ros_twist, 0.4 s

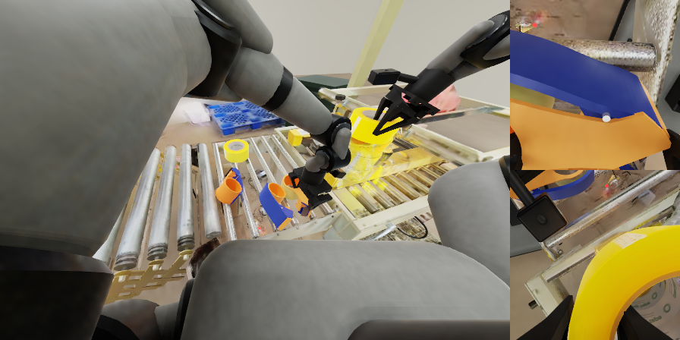R 411 -266 276, 9 33 -94, 97 -24 0, 27. L 337 -108 68, -1 -1 -100, -94 -34 1, 83. Base. Camera 60 61 452, 72 -2 -69, 0 -100 2

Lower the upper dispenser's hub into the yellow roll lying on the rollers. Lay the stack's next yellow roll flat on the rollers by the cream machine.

right_twist: {linear: {x: -0.005, y: 0.000, z: 0.004}, angular: {x: 0.01, y: 0.05, z: 0.01}}
right_gripper: {position: 0.000}
left_twist: {linear: {x: 0.011, y: -0.003, z: 0.047}, angular: {x: -0.16, y: 0.04, z: -0.02}}
left_gripper: {position: 0.043}
cmd_vel: {linear: {x: 0.000, y: 0.000}, angular: {z: 0.000}}
